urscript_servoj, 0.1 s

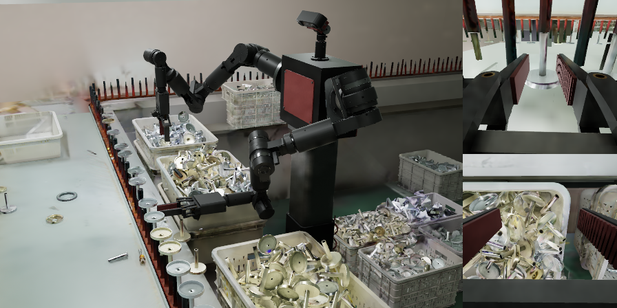R joints -70 60 126 -111 46 143 16, 435 -446 224, -2 -1 -100, -1 -100 1, 86. L joints 14 96 49 -73 -14 102 22, 577 104 148, 100 0 0, 0 100 -1, 34. Camera 904 1671 935, -33 -88 -34, -94 35 0
servoj([-1.2299, 1.0401, 2.1914, -1.9290, 0.7967, 2.4901, 0.2807]) # right
rq_move(0) # right
servoj([0.2415, 1.6743, 0.8625, -1.2675, -0.2373, 1.7840, 0.3807]) # left
rq_move(153) # left

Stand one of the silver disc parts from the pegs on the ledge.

servoj([0.2371, 1.6665, 0.8688, -1.2371, -0.2348, 1.7487, 0.3798]) # left
rq_move(148) # left
